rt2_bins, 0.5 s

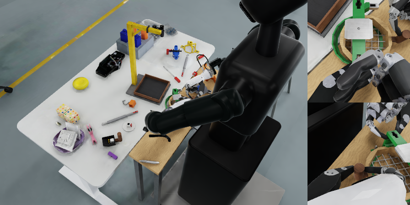R 261 -60 49, -46 74 -49, 84 54 2, 17, tips -15 125 191, -16 170 200, -26 128 150, -48 134 143, -69 139 137. L 278 48 53, 37 -34 -87, -66 -75 0, 21, tips 57 134 191, 60 178 201, 60 135 146, 80 139 136, 101 145 128. Camera -145 775 1143, 40 -48 -78, -77 -64 0

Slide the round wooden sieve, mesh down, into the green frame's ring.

0 132 132 127 128 128 128 255 128 128 128 128 128 128 128 128 128 128 128 128 128 128 128 128 128 128 128 128 128 255 128 128 128 128 128 128 128 128 128 128 128 128 128 128 128
